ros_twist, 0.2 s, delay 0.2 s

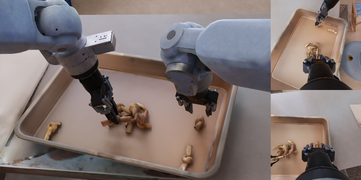R 600 -224 49, 34 -9 -93, -24 -97 1, 39. L 575 -16 52, 3 -26 -97, -99 -10 0, 20. Camera 0 -198 705, 71 15 -69, 11 -99 -11

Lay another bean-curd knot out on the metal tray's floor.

right_twist: {linear: {x: -0.005, y: 0.243, z: 0.007}, angular: {x: -0.02, y: 0.07, z: 0.56}}
right_gripper: {position: 0.040}
left_twist: {linear: {x: 0.094, y: 0.144, z: 0.028}, angular: {x: -0.06, y: -0.03, z: 1.18}}
left_gripper: {position: 0.017}
